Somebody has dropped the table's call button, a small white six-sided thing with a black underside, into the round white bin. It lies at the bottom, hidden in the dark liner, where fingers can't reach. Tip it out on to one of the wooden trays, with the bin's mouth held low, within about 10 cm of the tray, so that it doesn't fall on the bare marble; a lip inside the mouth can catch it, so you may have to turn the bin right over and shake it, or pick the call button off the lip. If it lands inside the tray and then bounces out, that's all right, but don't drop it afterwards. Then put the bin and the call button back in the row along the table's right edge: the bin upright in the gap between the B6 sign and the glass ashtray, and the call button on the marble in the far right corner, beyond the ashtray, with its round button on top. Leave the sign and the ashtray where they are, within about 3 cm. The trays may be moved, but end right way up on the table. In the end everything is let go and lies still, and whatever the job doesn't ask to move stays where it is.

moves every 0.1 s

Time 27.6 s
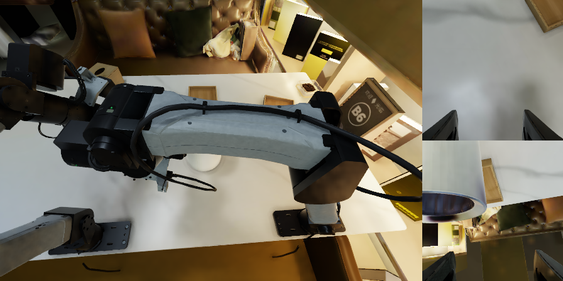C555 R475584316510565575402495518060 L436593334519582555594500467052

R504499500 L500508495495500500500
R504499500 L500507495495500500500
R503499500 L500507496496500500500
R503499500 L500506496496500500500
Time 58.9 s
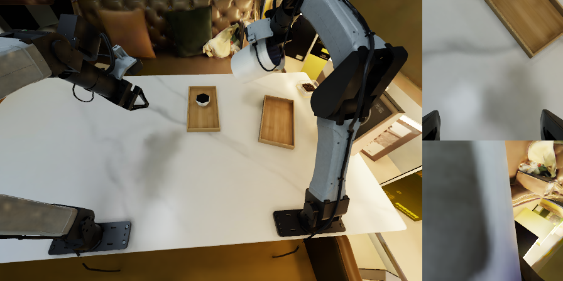C555 R554571413510576564472440575025 L449592355531584545585496448080

R528515495491508488490 L526489531507513497500
R529515495491508487490 L528491533506514497500
R534516494490509485490 L534492540507515497500
R528516494491507487490 L528493532506512497500
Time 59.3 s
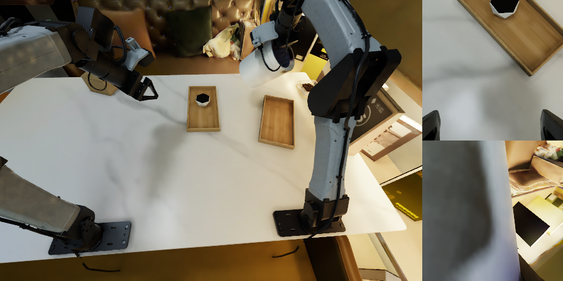C555 R561573411522578559472448580025 L455592364536582543580496440080

R530516493491508486490 L528496530506513497500
R531516492490508485490 L530497531506513497500
R535517492489509483490 L535499538507515497500
R529515494491507486490 L529500528506512497500
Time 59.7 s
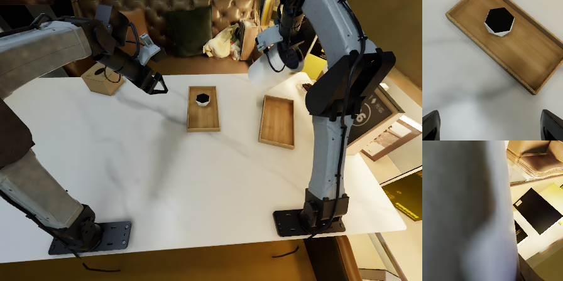C555 R567575410534578552472455585025 L462593373541581542574497433080

R531517492490507485490 L529503526505513497500
R533516490489507484490 L531503527505513496500
R536519488487508482490 L537506533506515496500
R539522487485508481490 L540514530505516496500
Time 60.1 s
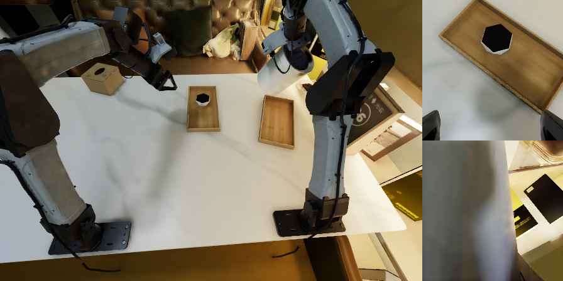C555 R575575408545576546473462589025 L469597381546579539567498426080

R540524487484508480490 L540517528505516496500
R540523486484508480490 L540517528505515496500
R537523486484508481490 L540517527506515496500
R535526487483508482490 L540519525506515496500
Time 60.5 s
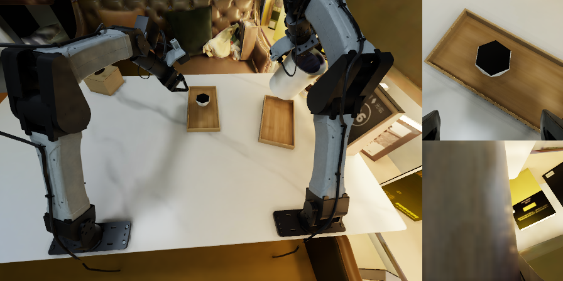C555 R584578406558573537475472593025 L479604389551578535558498419080

R533526488483507483490 L540522522505516496500
R530526489484507485490 L538523519505515496500
R527521490486506487490 L534521515504514496500
R523518491487505489490 L530519510503512496500
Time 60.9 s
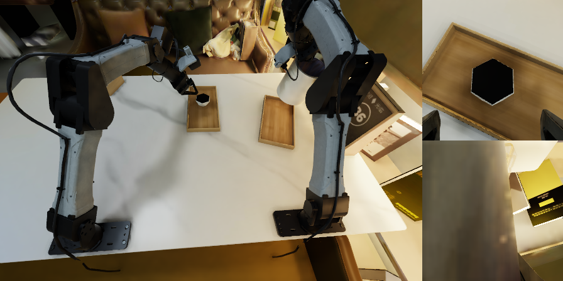C555 R590583405566570528478482596025 L488612395556577531549499413080

R518515492489504490490 L524511507503510496500
R514513494491503492490 L520509504502509496500
R511512495492503493490 L519509503502508497500
R510512495492503494490 L517508502501507497500
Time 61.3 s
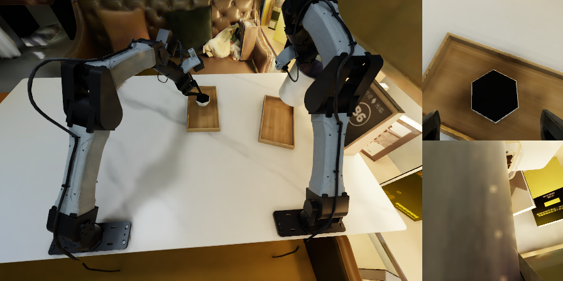C555 R592585405567569526479483596025 L491615397559575530545501411080

R510512495493503494490 L515508499500506498500
R510510493493502494490 L512506497500506498500
R510509492492502494490 L510504497500505498500
R510507491493502494490 L509504497499505498500
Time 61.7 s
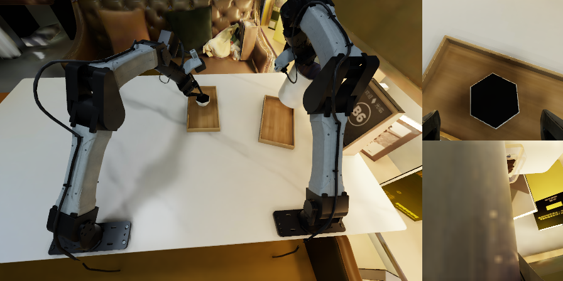C555 R592587406567570525479486597025 L492616397559575530544501410080

R510502493495502494490 L506502496499503499500
R509502493495502494490 L503501496
R509501493495502494490 L500502494497501500500
R509501493495502494490 L498500494497500500500
R509501493495502494490 L495499493496499501500
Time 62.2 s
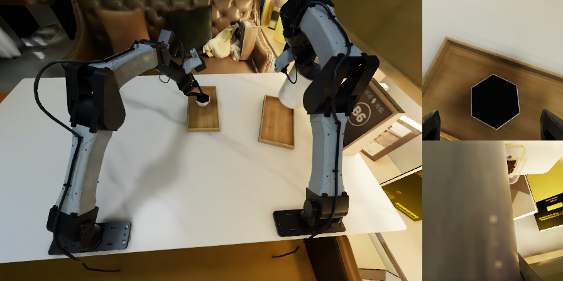C555 R592587405567570524479486597025 L492615397559575530544501410080

R509500493495502494490 L494498493496499501500
R509501493495502494490 L495498493497499501500
R508501494496502495490 L497497494
R508501495496502496490 L498496495
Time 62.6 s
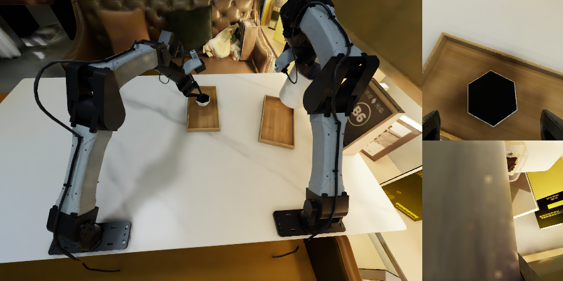C555 R592587405568569524480486597025 L492616397559576529544500410080

R507502495496502496490 L498495495
R507502495496502496490 L498494496
R506505494495501496490 L499494495
R506505494495501496490 L499494495
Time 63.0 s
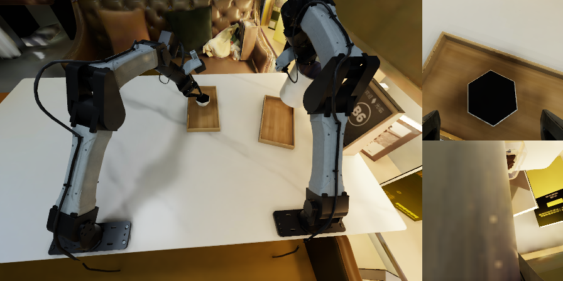C555 R593586405569569524480486597025 L492616397559576529544500410080

R506506494494501496490 L499494495
R506504494495501496490 L498494496
R506503494495501496490 L498494496
R506503494495501496490 L499494495
R506503494495501496490 L499494495
R506503494495501496490 L499494495
R519504495494502495490 L505504498500499499500
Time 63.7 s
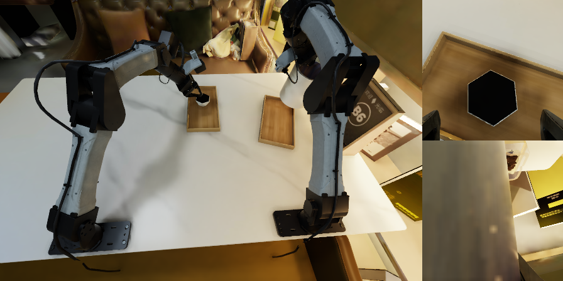C555 R593587405569568524480487597025 L492617396558576528544500410080

R532506497494503495490 L511513501501498499500
R539509500494503496490 L513524504501497499500
R540513503495502498490 L516528508502497499500
R533516506495500499490 L517532508501497499500
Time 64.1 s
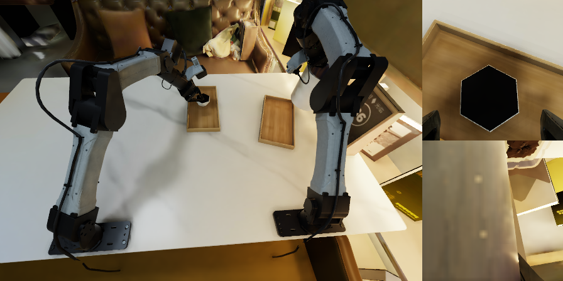C555 R606587403572567517485492598025 L493622397557576529547499411080

R531518510497499500490 L516538508
R532524511496498502490 L514547507
R523524511496498502490 L510542505
R520531510495498503490 L509536503
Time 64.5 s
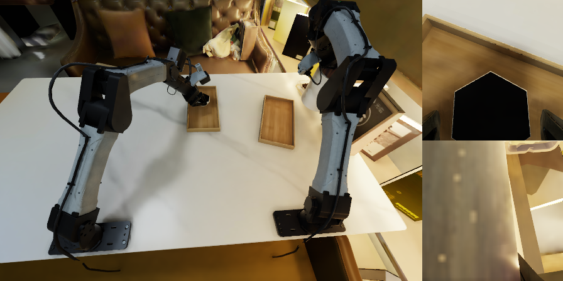C555 R617590404573567513488494599025 L496630398557576530548499412080

R516532510496498504490 L508527502
R511527510498497504490 L508522502
R508528510498497504490 L508523500
R508528509498497504490 L507524499
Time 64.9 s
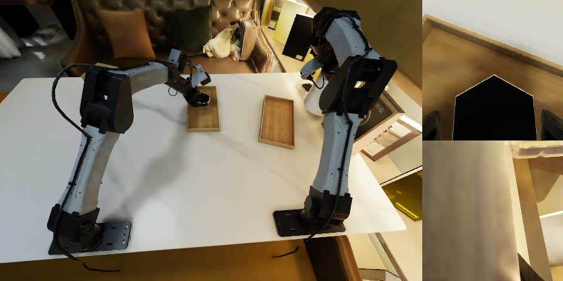C555 R622595405573568511488497599025 L497631400557576532548500412080

R508523509499498504490 L506524499
R506521508500498504490 L506523498
R503520508500498503490 L505522498
R500519508500497503490 L506520498
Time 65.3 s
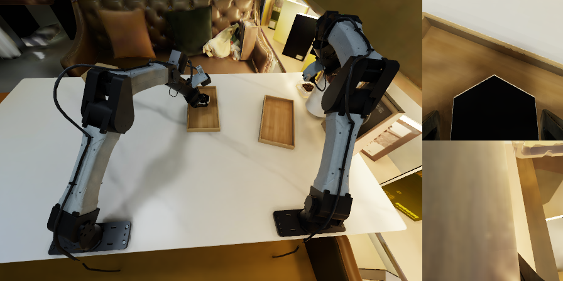C555 R625598405573568510489497599025 L497632400557576532548500412080

R498515507501497503490 L506520498
R497511506501497503490 L504518498
R497506505501497503490 L502515499
R496501505502498502490 L501513499
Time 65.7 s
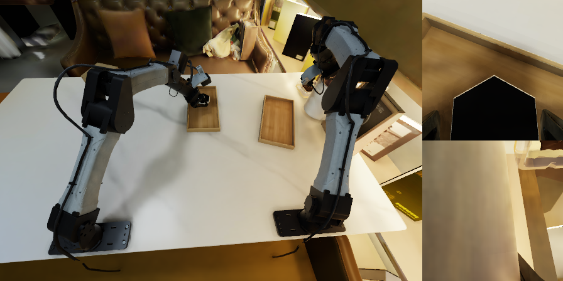C555 R625602405572568510488498599025 L497632400557576532548500412080

R496501504502498502490 L499510500
R496501503501498502490 L498509500498499500500
R496501503501498502490 L499509500
R496499503501498502490 L500509499
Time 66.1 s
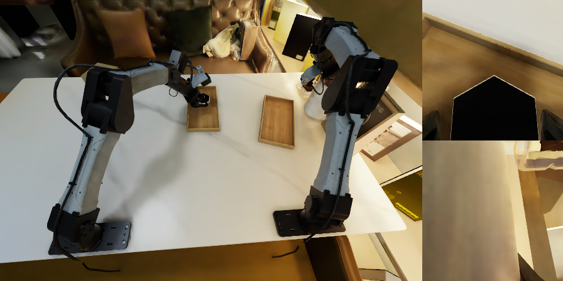C555 R625602405572568510488499599025 L497632400557576532548500412080

R496499503501498502490 L500509499
R496499503501498502490 L500509499
R496499503502498502490 L500509499
R496499503501498502490 L500509499
R496499503501498502490 L500509499
R496498503502498502490 L500509499
R496498503502498502490 L500509499
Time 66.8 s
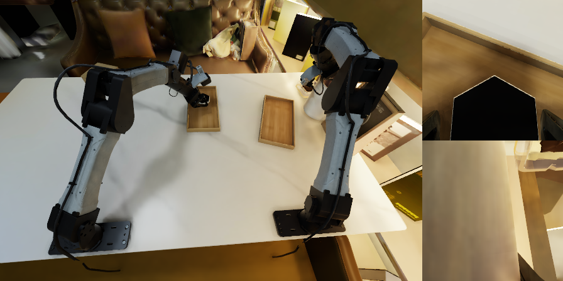C555 R625603405572568510488499599025 L497632400557576532549499413080

R496498503502498502490 L500508499
R496497503502498502490 L499508499
R496497503502498502490 L500508499
R496497502502498502490 L500508499
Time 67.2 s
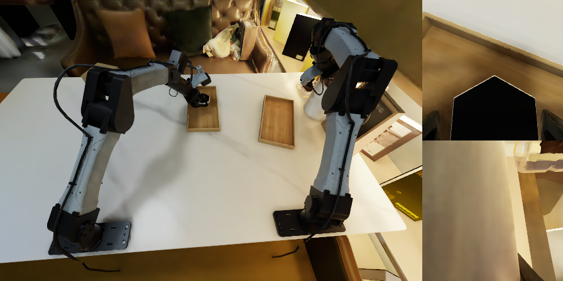C555 R625603405572568510488499599025 L497632400557576532549499413080

R497497502502499502490 L500508499
R496497502502499502490 L499509499
R496497502502499502490 L500508499
R496497502502499502490 L500507499
